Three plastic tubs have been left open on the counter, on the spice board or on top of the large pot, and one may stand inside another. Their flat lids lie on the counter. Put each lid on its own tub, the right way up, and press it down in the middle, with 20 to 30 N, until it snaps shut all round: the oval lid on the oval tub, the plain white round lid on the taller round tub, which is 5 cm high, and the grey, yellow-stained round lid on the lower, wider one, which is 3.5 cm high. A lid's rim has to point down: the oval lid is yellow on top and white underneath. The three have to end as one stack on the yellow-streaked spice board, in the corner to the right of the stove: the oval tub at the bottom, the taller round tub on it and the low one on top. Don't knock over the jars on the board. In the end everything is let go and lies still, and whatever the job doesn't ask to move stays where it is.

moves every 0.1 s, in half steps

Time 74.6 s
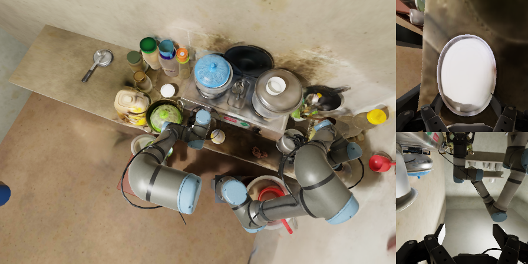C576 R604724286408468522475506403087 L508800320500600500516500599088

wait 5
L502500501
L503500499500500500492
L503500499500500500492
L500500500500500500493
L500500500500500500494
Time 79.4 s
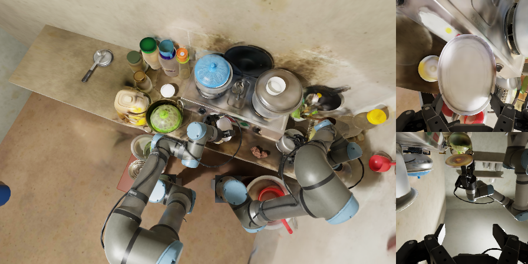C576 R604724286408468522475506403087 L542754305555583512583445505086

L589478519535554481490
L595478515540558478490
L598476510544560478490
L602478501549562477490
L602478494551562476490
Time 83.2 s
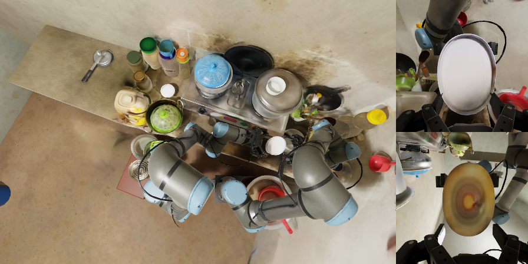C576 R601722286408468521475507403087 L598745289592534479476506403086

R494498500
R495498502
R493498502
R495496502
R494496500
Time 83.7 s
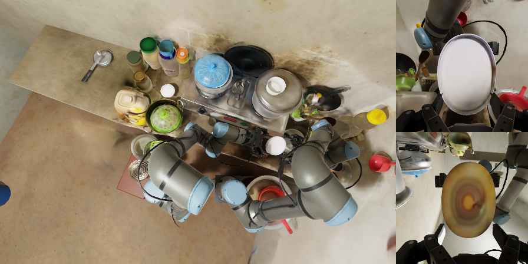C576 R600722286408468521475507403087 L598745289592534479476506403086

R495498502
R493498502
R493498502
R493496502
R495498502
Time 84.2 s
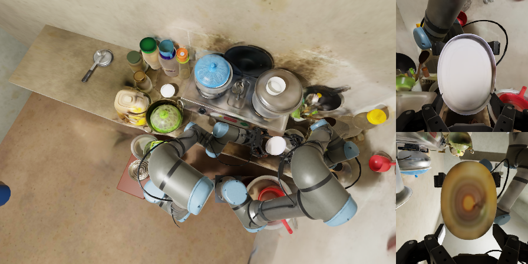C576 R598721286408468521475507403087 L598745289592534479476506403086

R495500502
R496502501
R496502501
R496504501
R495504502
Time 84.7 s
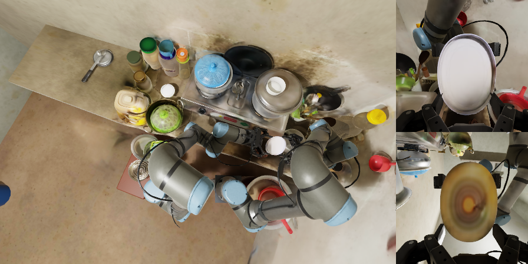C576 R598722286408468521475507403087 L598745289592534479476506403086

R495504502
R497504501
R497504501
R497504501
R497504501
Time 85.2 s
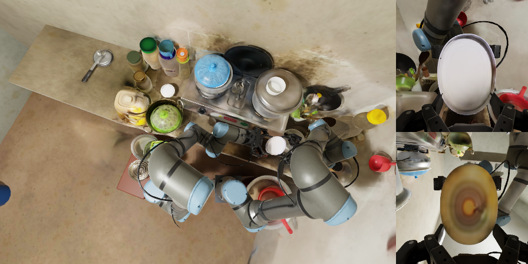C576 R597723286408469521475507403087 L598745289592534479476506403086

hold
hold
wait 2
R499502502500500500478
R500502500500500500478
R500500500500500500479
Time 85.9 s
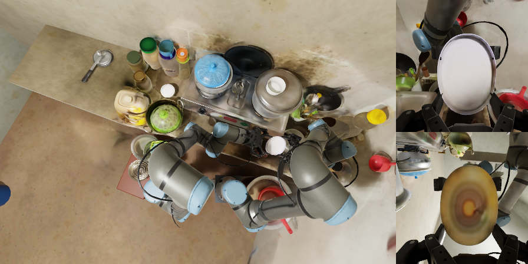C576 R597723287408468521475507403086 L598745289592534479476506403086

hold
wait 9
L500500500500500500514
hold
hold
hold
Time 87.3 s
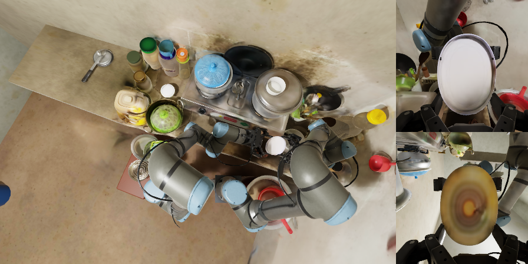C576 R597723287408468521475507403086 L598745289592534479476506403088

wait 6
L498504499
L496508501
L489508502
L482506504
L475500506
L472492507
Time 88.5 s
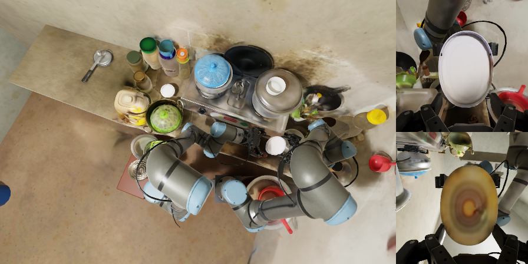C576 R597723287408468521475507403086 L595745290592534479476506403088

L476492506
L477490504
L475488504
L473484505
L482490504
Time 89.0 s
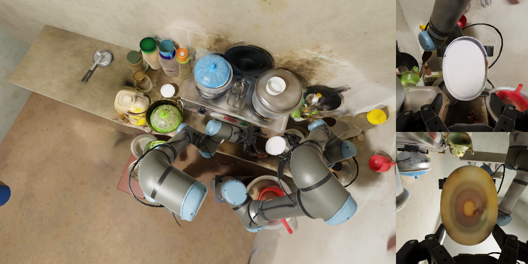C576 R597723287408468521475507403086 L589742291592534479476507403088

L484484503498496499500
L482474502496492501500
L459454507491482501500
L441446511488474504500
L415434516485464505500
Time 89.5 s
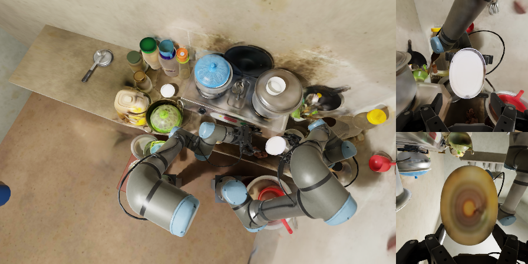C576 R597723287408468521475507403086 L582735292593534487485502401088

L405428517483462507500
L396426518481460506500
L396428518481460506500
L393430519483458507500
L393430519483458507500
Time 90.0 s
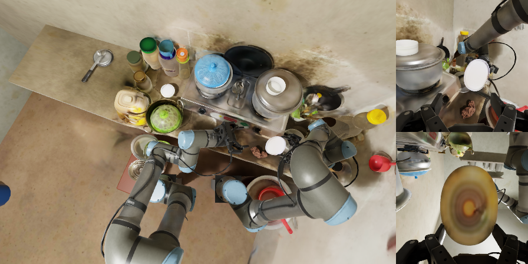C576 R597723287408468521475507403086 L559718296592539511517488402088

L412442515485466505500
L429454513488474504500
L463476508493486502500
L483490505497494501500
hold
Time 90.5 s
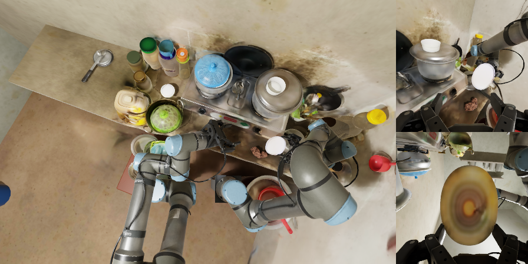C576 R597723287408468521475507403086 L545709298587543524535481408088

hold
hold
hold
L490502516497494501500
L458504551492478505500
L411508600483456511500
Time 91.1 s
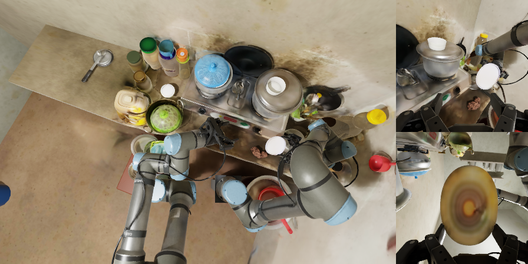C576 R597723287408468521475507403086 L543709302586544527539479410088

L355510637473436516500
L304512648465420519500
L259510636459406519500
L230508604458398517500
L218504562457396512500
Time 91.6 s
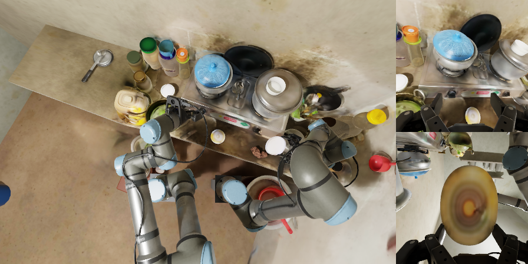C576 R597723287408468521475507403086 L491712333544569558590469469088

L226500518460400511500
L253494479463408508500
L295492456468420506500
L348492449475438504500
L409494463484462503500
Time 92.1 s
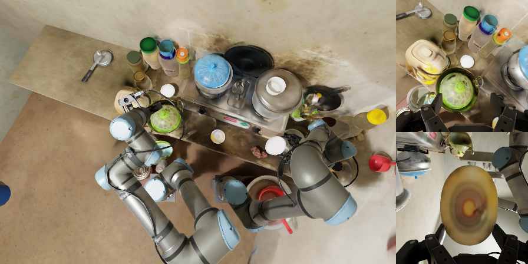C576 R597723287408468521475507403086 L442711328502585552590475537088

L462496482493484502500
L491498495
hold
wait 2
L484494503
L441480515499494502500
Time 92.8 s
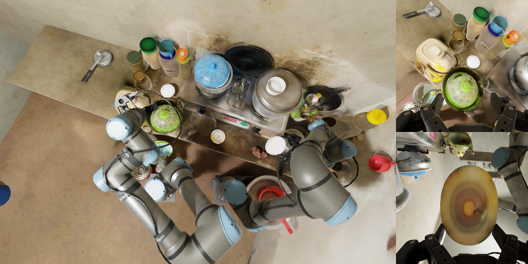C576 R597723287408468521475507403086 L439710326500586551588476541088

L377464530497488503500
L309452535492484505500
L247446523490482505500
L201450498490480505500
L298472489495486502500
